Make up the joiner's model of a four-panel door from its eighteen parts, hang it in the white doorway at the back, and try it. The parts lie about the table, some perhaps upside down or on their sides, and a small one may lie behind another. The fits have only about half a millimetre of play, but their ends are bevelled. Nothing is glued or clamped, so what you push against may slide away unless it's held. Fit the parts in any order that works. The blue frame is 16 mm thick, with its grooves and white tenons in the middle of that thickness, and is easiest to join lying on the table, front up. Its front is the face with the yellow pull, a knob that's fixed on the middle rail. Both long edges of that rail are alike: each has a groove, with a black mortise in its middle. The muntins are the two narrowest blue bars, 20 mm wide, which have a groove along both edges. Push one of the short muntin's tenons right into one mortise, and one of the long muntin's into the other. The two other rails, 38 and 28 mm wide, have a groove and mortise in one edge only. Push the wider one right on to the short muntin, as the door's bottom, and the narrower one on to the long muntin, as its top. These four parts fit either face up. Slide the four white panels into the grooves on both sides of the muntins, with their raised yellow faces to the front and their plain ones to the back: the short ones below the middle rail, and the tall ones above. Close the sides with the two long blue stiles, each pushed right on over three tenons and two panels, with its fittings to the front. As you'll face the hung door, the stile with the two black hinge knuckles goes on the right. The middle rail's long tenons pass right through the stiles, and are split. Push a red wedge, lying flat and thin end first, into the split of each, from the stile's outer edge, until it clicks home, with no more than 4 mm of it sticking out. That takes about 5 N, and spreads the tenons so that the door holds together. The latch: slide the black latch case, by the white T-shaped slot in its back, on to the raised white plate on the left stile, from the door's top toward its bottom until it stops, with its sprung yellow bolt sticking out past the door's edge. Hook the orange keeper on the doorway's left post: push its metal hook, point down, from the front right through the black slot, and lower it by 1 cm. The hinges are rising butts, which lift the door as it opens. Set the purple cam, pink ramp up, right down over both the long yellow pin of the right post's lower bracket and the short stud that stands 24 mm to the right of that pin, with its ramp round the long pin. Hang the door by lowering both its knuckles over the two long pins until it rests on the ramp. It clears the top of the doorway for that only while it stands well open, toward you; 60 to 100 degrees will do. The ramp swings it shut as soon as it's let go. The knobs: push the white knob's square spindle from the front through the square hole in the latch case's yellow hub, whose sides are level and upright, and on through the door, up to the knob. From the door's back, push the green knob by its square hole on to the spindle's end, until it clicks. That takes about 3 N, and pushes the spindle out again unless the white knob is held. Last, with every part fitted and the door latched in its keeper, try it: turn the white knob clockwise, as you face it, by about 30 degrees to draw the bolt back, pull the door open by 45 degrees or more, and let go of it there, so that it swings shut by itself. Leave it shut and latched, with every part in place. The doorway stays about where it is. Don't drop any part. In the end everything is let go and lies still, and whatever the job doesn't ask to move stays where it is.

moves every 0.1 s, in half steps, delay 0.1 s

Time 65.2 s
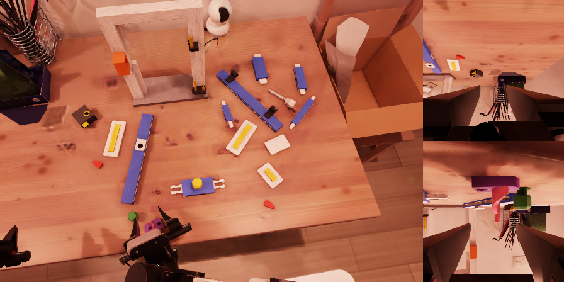C566 R462676277460542581410498457059 L394648264487564576401499484038

R515502467
R511500469499500498500
R511498483
R511498490
R509502491500500500500
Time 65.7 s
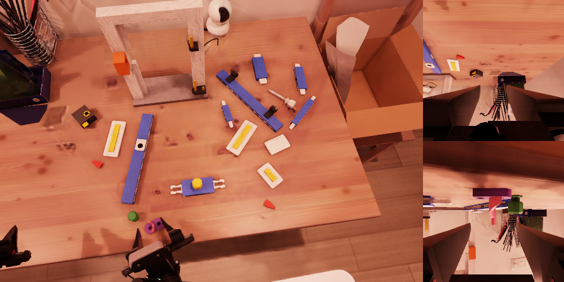C566 R463678270460544581410499456059 L394648264487564576401499484038

R507504492
R505504493
R504506491
R504506491
R507504496
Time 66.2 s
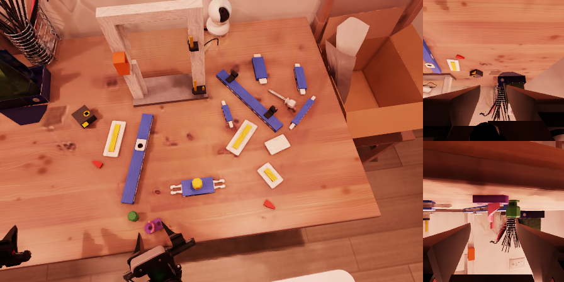C566 R464679268460544580411499455059 L394648264487564576401499484038

R507498501
R506498503
R504496503
R504496503
R504496503
R504498503
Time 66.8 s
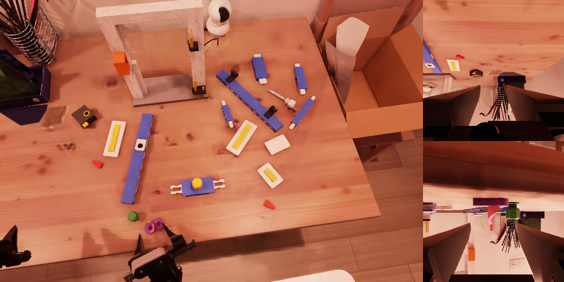C566 R464680267460544580410499456059 L394648264487564576401499484038

hold
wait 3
R499510507
R499518512502500499500
R499520512
R497520508
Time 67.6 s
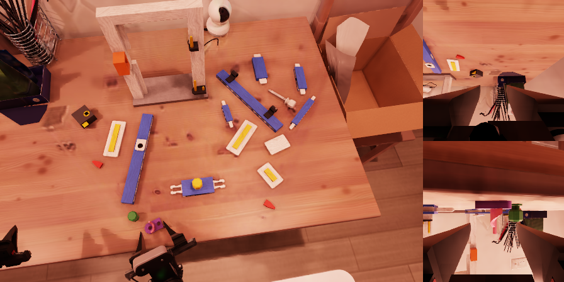C566 R464681269461543581410499457059 L394648264487564576401499484038

R496518505
R496520505
R494518505
R494518505
R494514501
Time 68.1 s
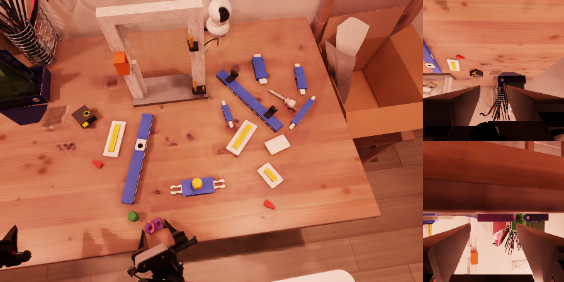C566 R465685271461543582410500457059 L394648264487564576401499484038

R493510499
R493508499
R494508501497498499460
R494506501497498499460
R496504500499498498460
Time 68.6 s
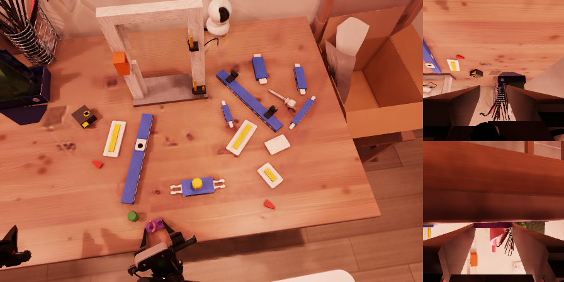C566 R464687271461543582410500457046 L394648264487564576401499484038

R496504497499498498460
R496504497499498498460
R497504499499498498460
R497506499
R499504498
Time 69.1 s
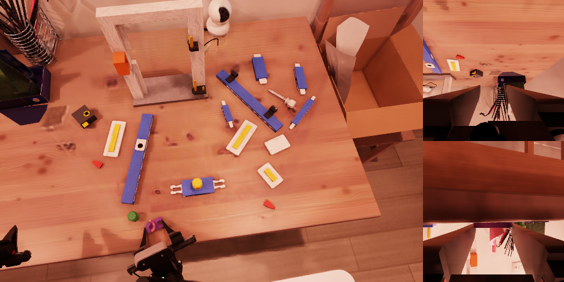C566 R464687271461543582410500457046 L394648264487564576401499484038

R499504498
R499504498
R499504498
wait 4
R502478495
R502454490
R500436518498502501490
R500428547500510504490
R500444572503512505490
R502462580502512504490
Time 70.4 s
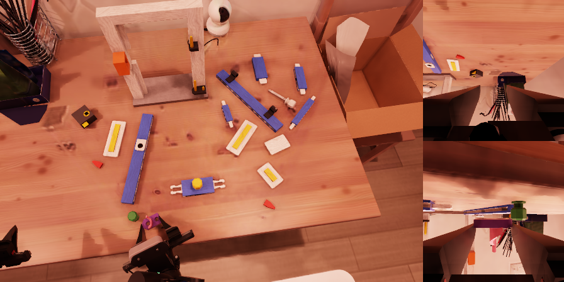C566 R463679275462547580410501457046 L394648264487564576401499484038

R499470580502510504490
R498472578502510504490
R503476578504510503490
R505476579504510503490
R509472577504510503490
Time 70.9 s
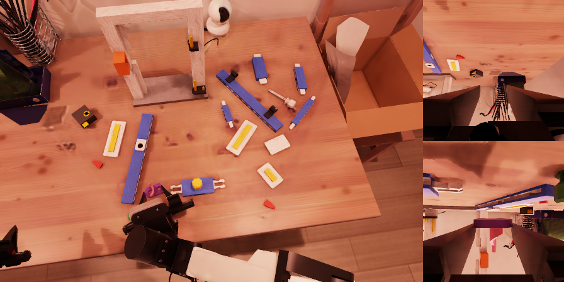C566 R464675293468547582407500463046 L394648264487564576401499484038

R511472578504510503490
R511472578504510503490
R516474577504510503490
R518472577504510503490
R519472576504510503490
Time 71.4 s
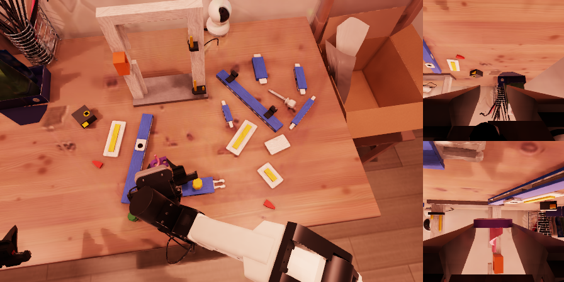C566 R467672311473548584405500469046 L394648264487564576401499484038

R523470574504510503490
R526472575506510503490
R527470574506508503490
R529470573506508503490
R530468575506508503490
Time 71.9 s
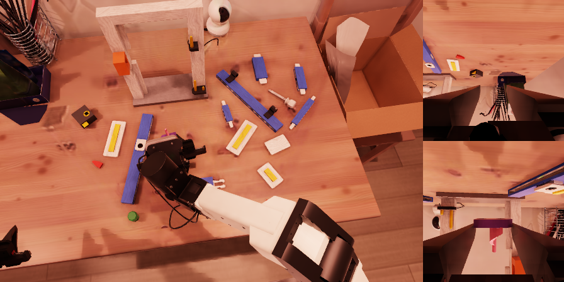C566 R473669328478548585403500474046 L394648264487564576401499484038

R531470572505510502490
R536470569505510502490
R538470568505508502490
R541470569506508503490
R543470568506508503490
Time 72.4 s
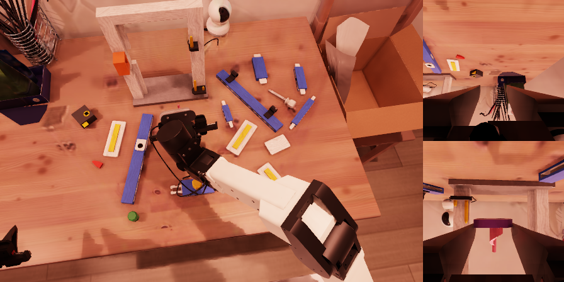C566 R481665344482547586402500479046 L394648264487564576401499484038

R542468566507508501490
R538468559507508501490
R536472556507508501490
R530474552505506502490
R527476547505506502490
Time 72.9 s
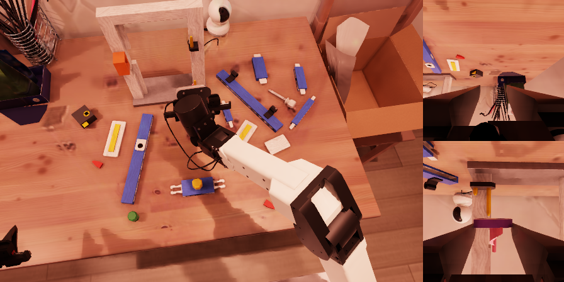C566 R490661358486546588401501484046 L394648264487564576401499484038

R514478540505506502490
R503482535505504502490
R497486529505502502490
R500486525505502502490
R501484520505504502490
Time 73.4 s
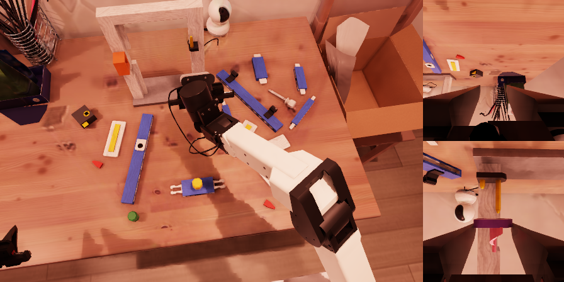C566 R492661365486546588401501484046 L394648264487564576401499484038

R500482518506504503490
R501484520506504503490
R503484514505504502490
R504484516504504503490
R500482518504504503490
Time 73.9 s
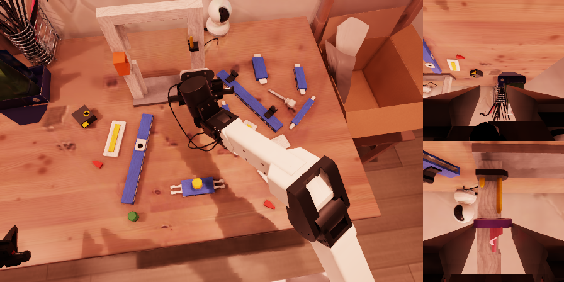C566 R491661368486546588401501484046 L394648264487564576401499484038

R501484515505504502490
R503486510505504502490
R504486507506504503490
R503484505506504503490
R503482505506504503490
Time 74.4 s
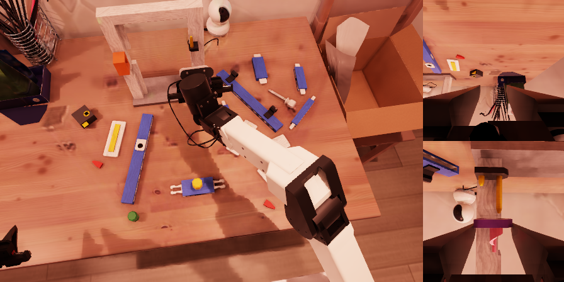C566 R491661369486546588401501484046 L394648264487564576401499484038

R503482505506504503490
R503484505505504502490
R504488503
R501492502
R501492502
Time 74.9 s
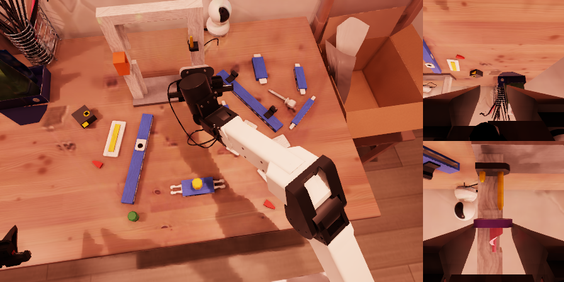C566 R492660370487544589401501486046 L394648264487564576401499484038

R500494500
R500496500
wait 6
R498502501
R499506503
R498508505
R498512505498500501490
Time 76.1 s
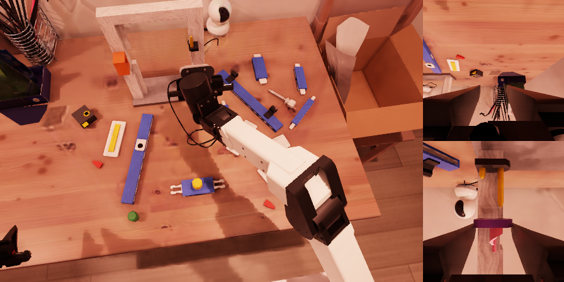C566 R492659370487543589401500486046 L394648264487564576401499484038

R500516504
R501520502
R501520502
R501518502
R501520502
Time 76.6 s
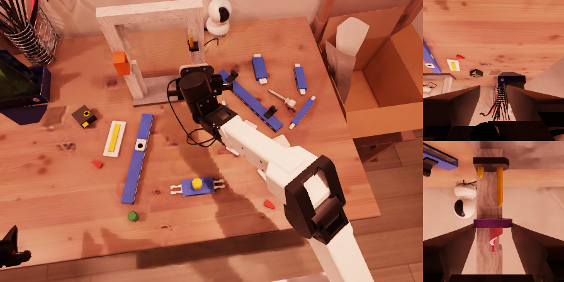C566 R491659371487543590401500486046 L394648264487564576401499484038

R501522502
R499526498
R499526494
R499526494
R498524496
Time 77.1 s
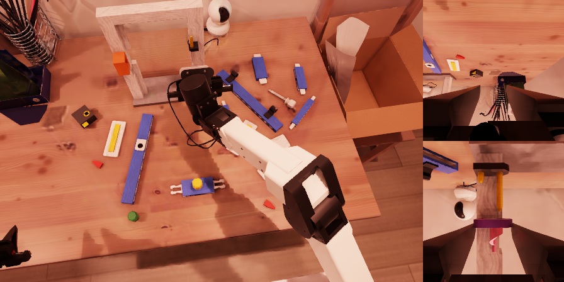C566 R491661371487543589401500486046 L394648264487564576401499484038

R497522499
R500526500
R500530500
R500530500
R502532499
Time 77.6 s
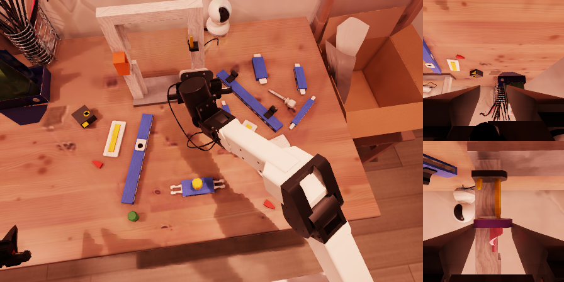C566 R491663370487542590401499486046 L394648264487564576401499484038

R501534497
R501538497
R498540496495498498490
R499540498495498498490
R500538500495498498490
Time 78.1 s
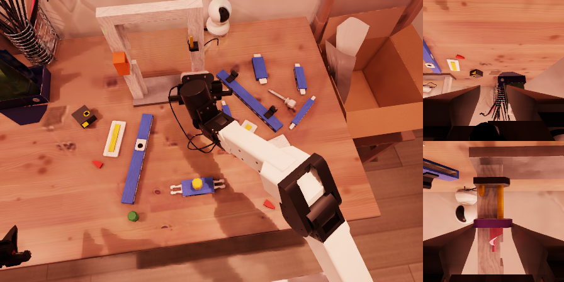C566 R491665371488541590401499488046 L394648264487564576401499484038

R500536500495498498490
R499532498
R499528498
R499528498
R499528498
